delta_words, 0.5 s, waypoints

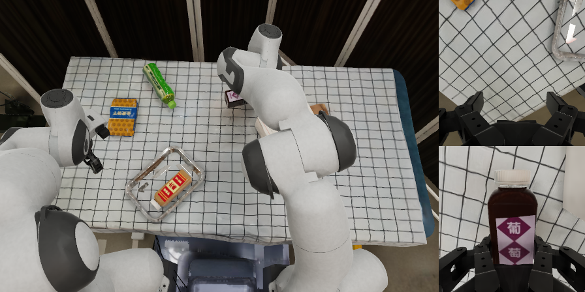R 84 1040 650, -17 99 -2, 27 2 -96, 46. L -424 962 355, -14 98 -12, 74 3 -67, 85. Camera 1133, -1 92 39, 100 1 0

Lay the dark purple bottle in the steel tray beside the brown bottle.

R right 7 up 16 near 10 tipnear 1 tipright 2 close 40 L left 8 up 2 away 2 tipnear 2 cw 2 tipright 1 close 1
